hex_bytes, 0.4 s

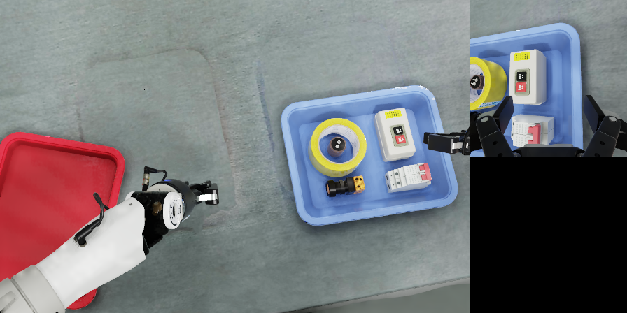R 393 1052 327, -35 85 39, 94 32 14, 82. L -72 1074 235, 27 88 39, -96 27 5, 41. Camera 1159, 0 96 26, 100 0 0

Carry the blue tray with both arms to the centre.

7B699C8FD8C48BE83A0FF6EE60C92A81476B53184C
